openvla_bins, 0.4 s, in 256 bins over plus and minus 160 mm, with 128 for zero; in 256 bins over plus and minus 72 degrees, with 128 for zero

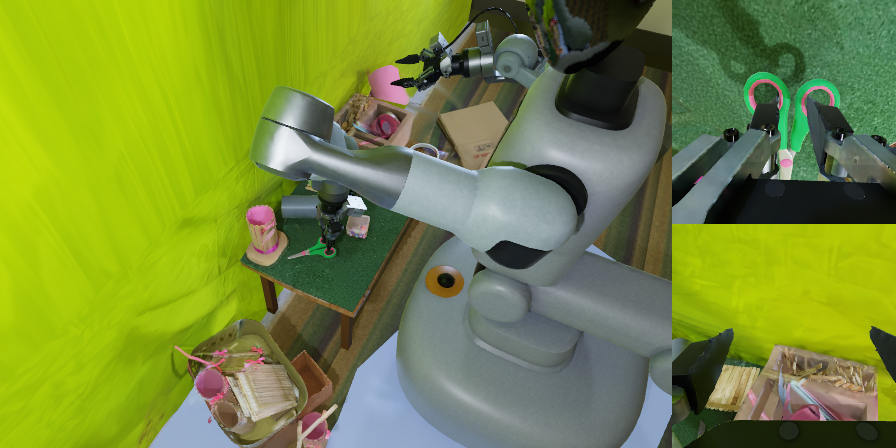R 148 -387 1296, -94 3 34, 20 -76 62, 92. L -22 52 1255, -9 65 75, 35 73 -59, 19. Camera 1042, 0 -64 -77

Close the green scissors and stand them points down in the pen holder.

128 128 128 128 128 128 255 125 118 115 139 123 121 11
